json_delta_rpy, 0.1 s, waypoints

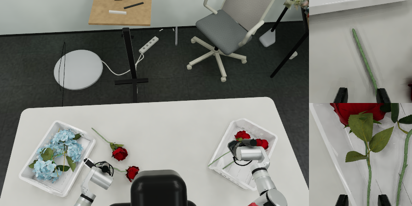R 382 -491 119, 33 -1 -94, -82 -49 -29, 35. L 314 291 60, 35 17 -92, 77 -62 17, 35. Camera 44 -10 1417, 46 -2 -89, -4 -100 0

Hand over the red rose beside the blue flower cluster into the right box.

{"right": {"position": {"x": -0.1, "y": 0.6, "z": -1.0}, "rotation": {"roll": -0.2, "pitch": 0.4, "yaw": -0.3}}, "left": {"position": {"x": -1.3, "y": -58.7, "z": 2.1}, "rotation": {"roll": -6.2, "pitch": -1.6, "yaw": 9.4}, "grip": 0.40}}
